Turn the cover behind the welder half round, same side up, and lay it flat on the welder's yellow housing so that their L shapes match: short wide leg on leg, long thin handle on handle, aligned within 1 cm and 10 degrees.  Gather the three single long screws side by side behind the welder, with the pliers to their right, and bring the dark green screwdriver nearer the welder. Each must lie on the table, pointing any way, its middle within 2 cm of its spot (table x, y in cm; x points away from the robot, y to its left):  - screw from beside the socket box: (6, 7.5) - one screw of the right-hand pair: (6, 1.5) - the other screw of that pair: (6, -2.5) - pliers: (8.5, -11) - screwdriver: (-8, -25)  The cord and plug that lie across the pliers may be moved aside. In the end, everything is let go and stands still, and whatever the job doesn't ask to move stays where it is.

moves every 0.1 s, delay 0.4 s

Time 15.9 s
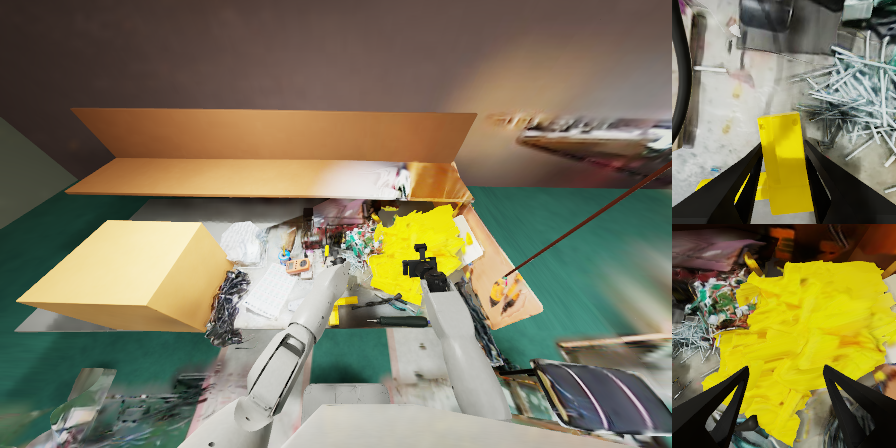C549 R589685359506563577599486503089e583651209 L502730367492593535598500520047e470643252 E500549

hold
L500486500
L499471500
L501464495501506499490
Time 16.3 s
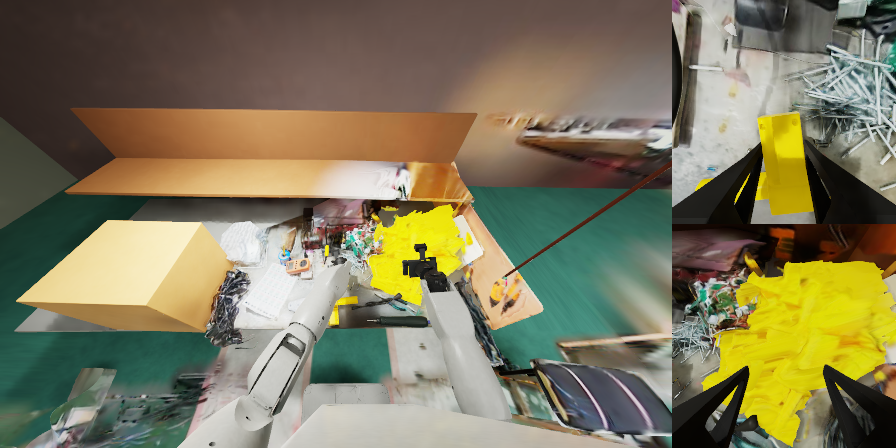C549 R589685359506563577599486503089e583651209 L502729367492593535598500521047e470643252 E500549

L499467488502511499490
L493481474502521500490
L491492463501529501490
L487497456501535502490e410495485
L483492456503538502490e396482496
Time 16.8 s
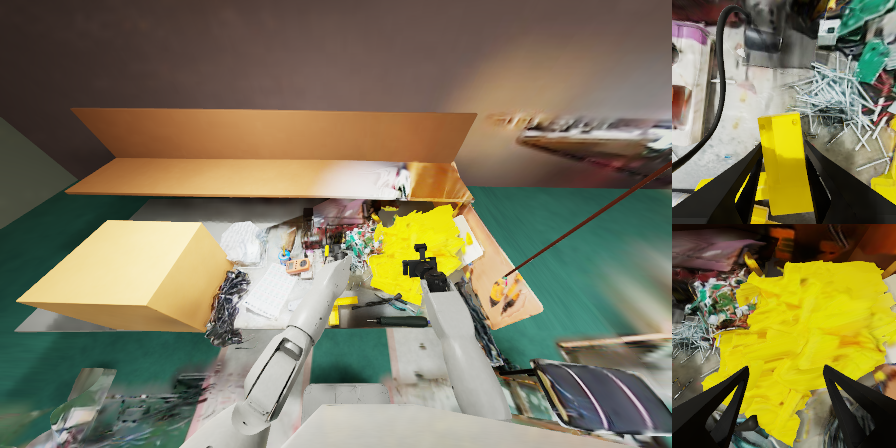C549 R589685359506563577599486503089e583651209 L503717368494593537599500516047e467644249 E500549

L485489454503543501490e387468508
L486483453503549500490e382454520
L485486450502554501490e383441532
L482490447501559502490e388431541
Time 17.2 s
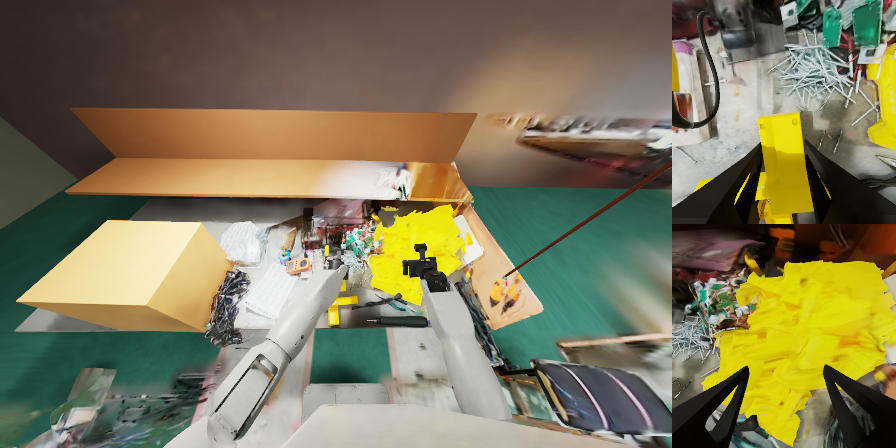C549 R589685359506563577599486503089e583651209 L504714357507592538599499486047e450646242 E500549

L478495446499563503490e397423549
L473498447498565504490e410420553
L469500450497566506490e425420554
L466501452497567507490e440423553
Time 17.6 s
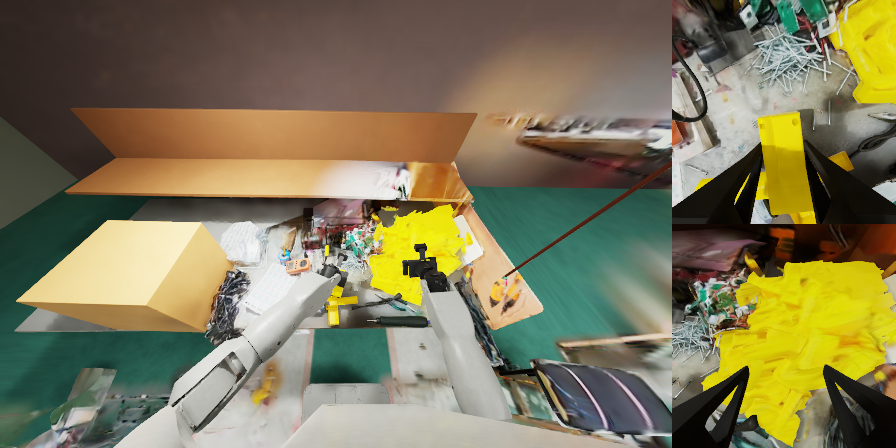C549 R589685359506563577599486503089e583651209 L505710350521590538589499455047e429640246 E500549

L466502452497569507490e453428551
L466503452496570508490e464435547
L465503454497570509490e474444542
L465502457498570510490e483454537
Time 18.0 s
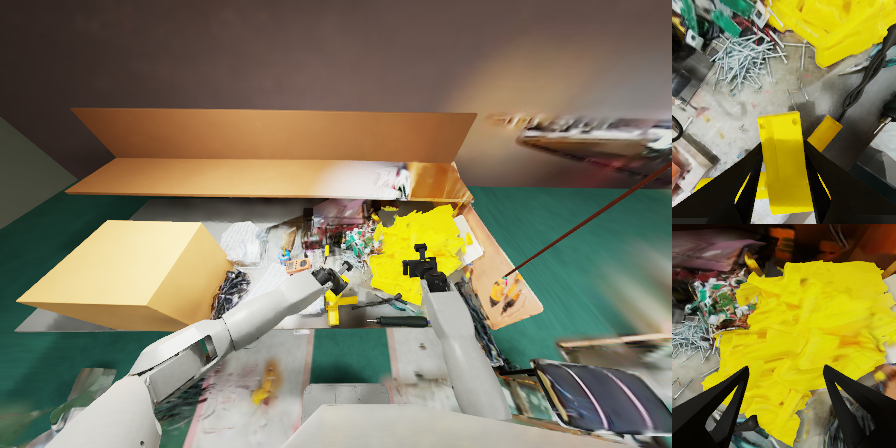C549 R589685359506563577599486503089e583651209 L507709341535589528562501421047e412627256 E500549

L466501463499567510490e492465531
L471500472501560508490e499476524
L481499487503548505490e505488516
L494498496503536501490
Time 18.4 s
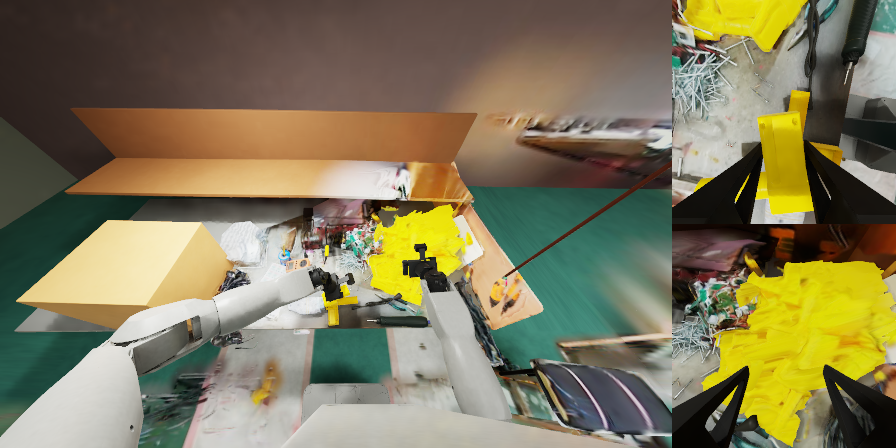C549 R589685359506563577599486503089e583651209 L506709330544590507512502401047e405615266 E500549

L504499497503531498490
L505499495503533499490e514507505
L505499498503533498490e514512501
L505502495502531497490
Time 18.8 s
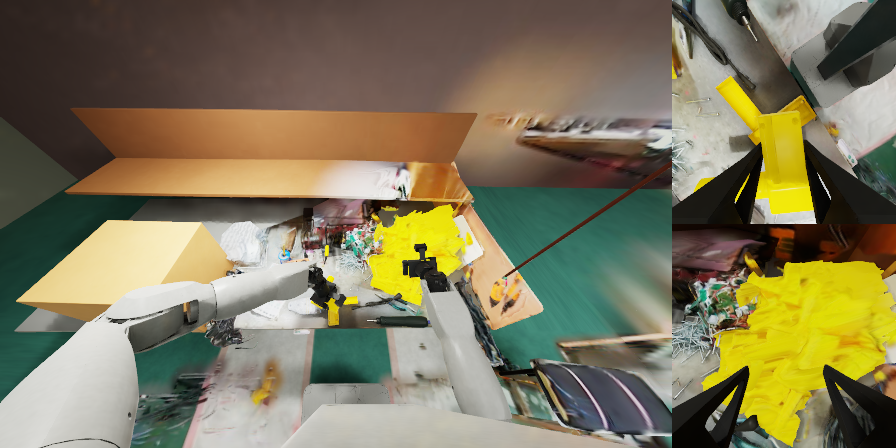C549 R589685359506563577599486503089e583651209 L495711320530593480442501419047e404607273 E500549

L501507487500532498490
L500504490501533499490e513508502
L503499499502528498490e512510499
L506499500501523497490
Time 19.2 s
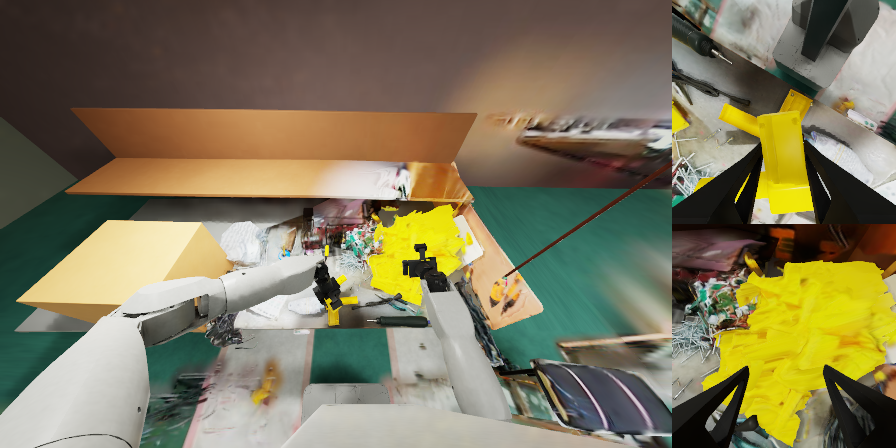C549 R589685359506563577599486503089e583651209 L497709320522594473412507454047e408608276 E500549

L503510492499515498490
L501517493500509500490
L501518495500504500490e509513493
L502518495e509515492
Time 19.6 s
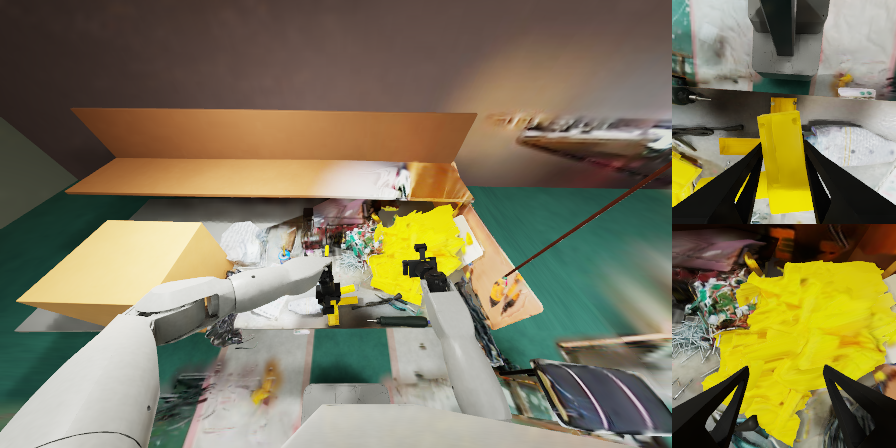C549 R589685359506563577599486503089e583651209 L496710317510594468401509495047e412610277 E500549

L503514492
L502507494
L502502497
L502501498
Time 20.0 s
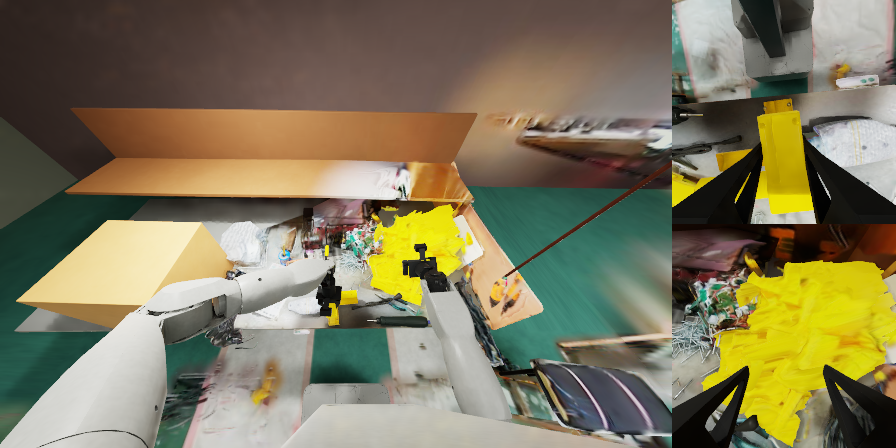C549 R589685359506563577599486503089e583651209 L496715317507594468401510507047e415612278 E500549

L502500498
L502500499
hold
hold
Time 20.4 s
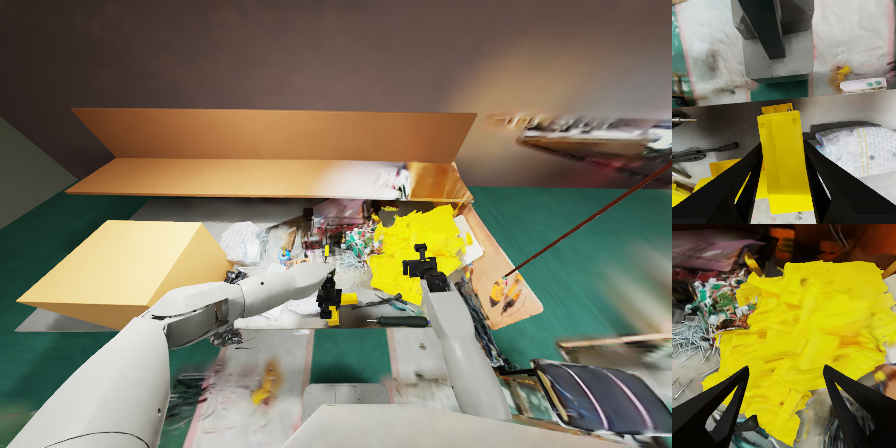C549 R589685359506563577599486503089e583651209 L496718315507594466401510507047e416615276 E500549

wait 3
L500503495499499500490
L500507490
L501509489
L500510490
L500508495
L500507498
L500505499
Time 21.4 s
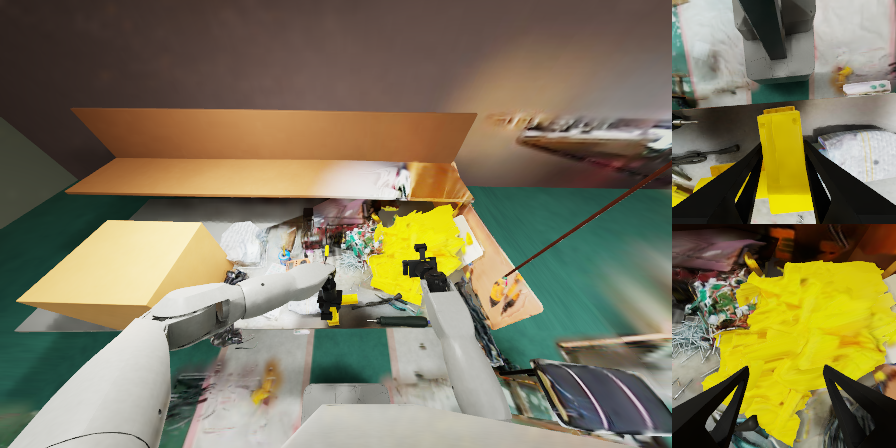C549 R589685359506563577599486503089e583651209 L497719313507594466401510506047e416615276 E500549

L499503499
hold
hold
hold
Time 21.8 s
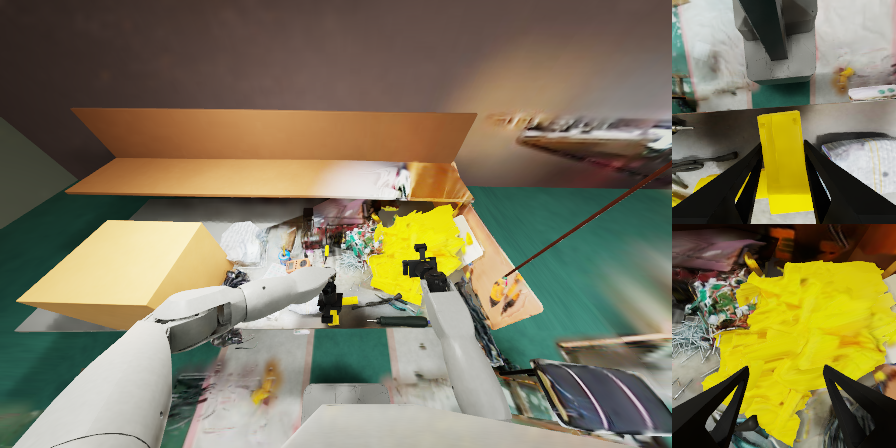C549 R589685359506563577599486503089e583651209 L497721312508594466401511506047e417617274 E500549

hold
L501500502
L501500506
L501499505
L501499503
L500499502
L500498502
L500498502
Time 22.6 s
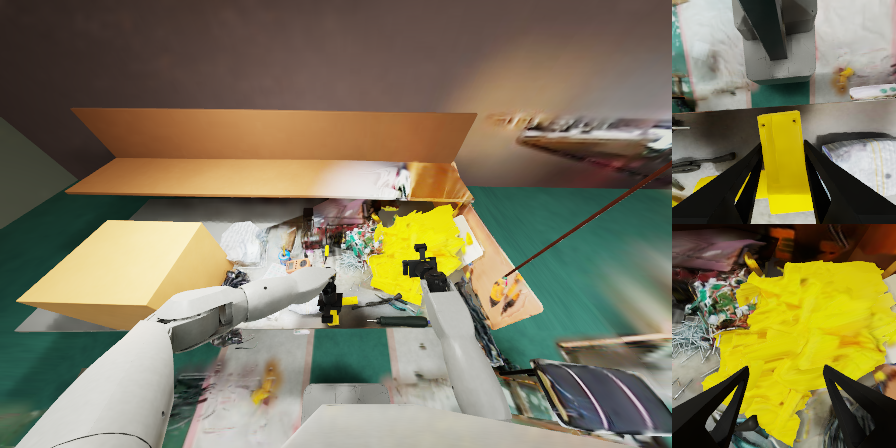C549 R589685359506563577599486503089e583651209 L497722312507594466401510506047e418617275 E500549

L500498502
hold
L500499501499500500516
L500500501499500500516
L501487501500500500513
L500474501
L505467507502500500500
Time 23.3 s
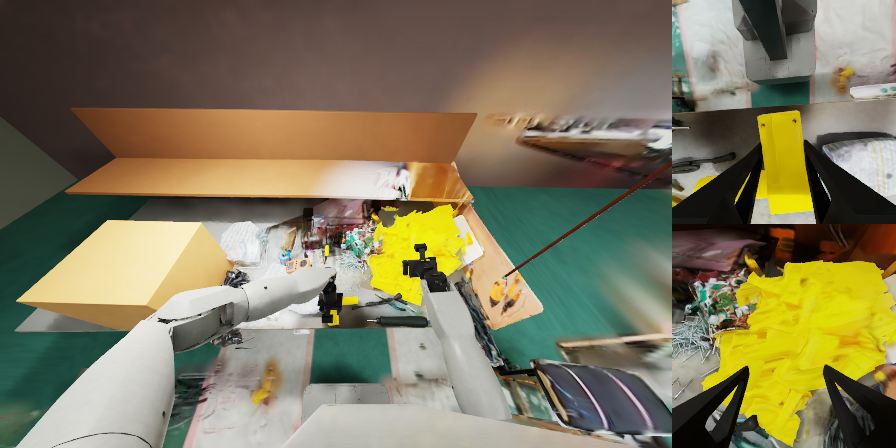C549 R589685359506563577599486503089e583651209 L497723312507594465401510506048e418617275 E500549

L505468516504500501500
L517480530509500502500
L530492539513501502500
L542499543515503502500
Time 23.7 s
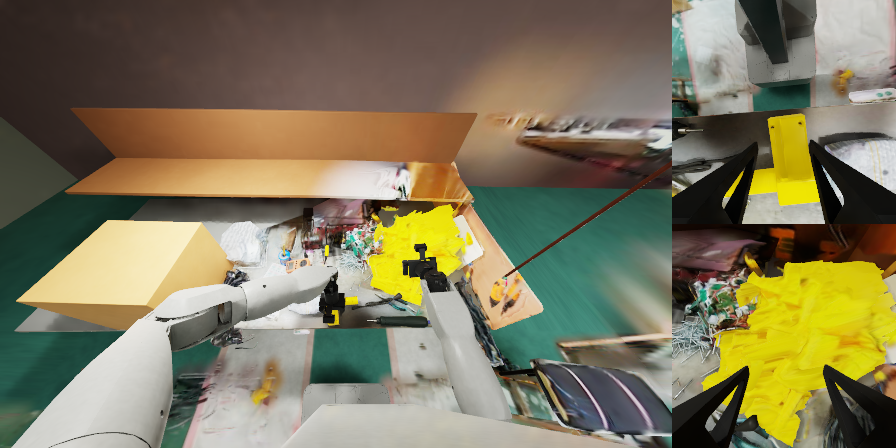C549 R589685359506563577599486503089e583651209 L499717311507593464401511507061e417616276 E500549

L553499543515503501500
L552503544514505501500
L550507545513506501500
L537517539509509502463e554507510
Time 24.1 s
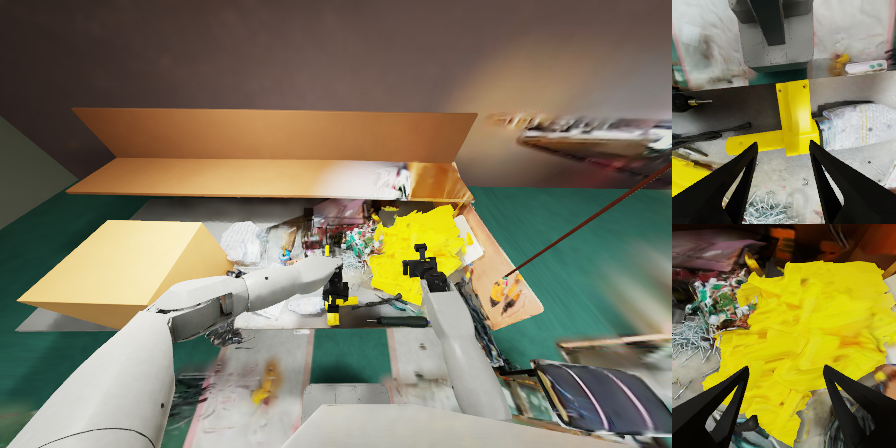C549 R589685359506563577599486503089e583651209 L504712324503597478400505508061e421613280 E500549

L529524530505511501463e552507506
L519522517501509500477
L510517507500506501500
L504508502500503501500
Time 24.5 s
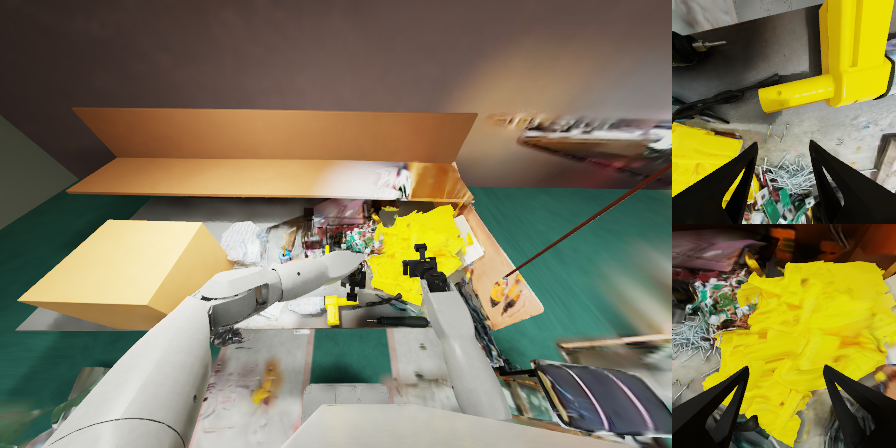C549 R589685359506563577599486503089e583651209 L523714342501600497401502517055e439615287 E500549

L501502501
L498501500
L497501501
L497501500
